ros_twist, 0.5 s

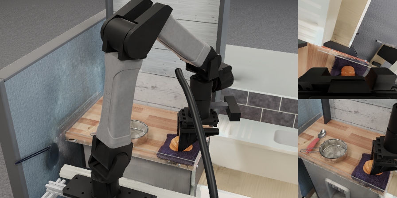R 239 -102 26, -2 1 -100, -93 -38 1, 41. Camera -602 -344 647, 81 32 -49, 37 -93 0

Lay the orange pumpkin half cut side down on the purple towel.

twist: {linear: {x: -0.002, y: -0.002, z: -0.003}, angular: {x: -0.01, y: 0.00, z: 0.00}}
gripper: {position: 0.062}
